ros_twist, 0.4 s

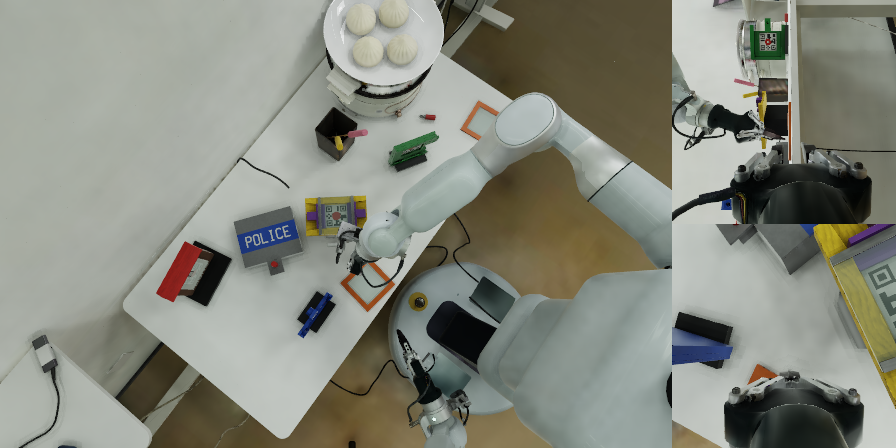R 447 84 18, 9 30 -95, 26 -93 -26, 0. L 224 147 2, 88 -47 1, 0 -1 -100, 25. Camera 434 161 1176, 10 -13 -99, -80 -60 0

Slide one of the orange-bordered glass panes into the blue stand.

right_twist: {linear: {x: 0.000, y: -0.001, z: -0.025}, angular: {x: 0.00, y: 0.00, z: 0.00}}
right_gripper: {position: 0.000}
left_twist: {linear: {x: 0.000, y: 0.000, z: 0.000}, angular: {x: 0.00, y: 0.00, z: 0.00}}
left_gripper: {position: 0.024}
